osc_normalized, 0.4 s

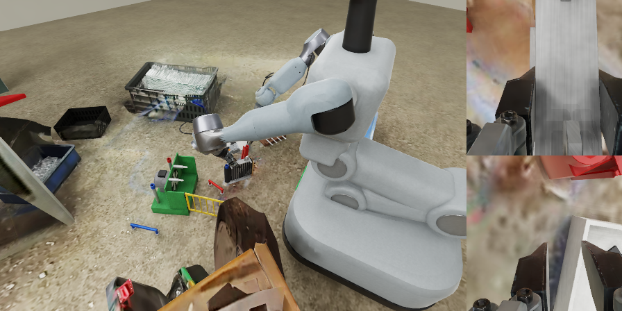R 402 -226 101, 15 25 -96, 91 34 23, 21. L 373 -28 108, -36 -44 -82, -77 63 0, 29. Camera -36 773 1090, 34 -62 -71, -88 -48 0

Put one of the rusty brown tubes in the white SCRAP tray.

[-0.115, 0.020, -0.011, 0.143, 0.018, -0.155, 0.60, 0.000, 0.000, 0.000, 0.000, 0.000, 0.000, 1.00]
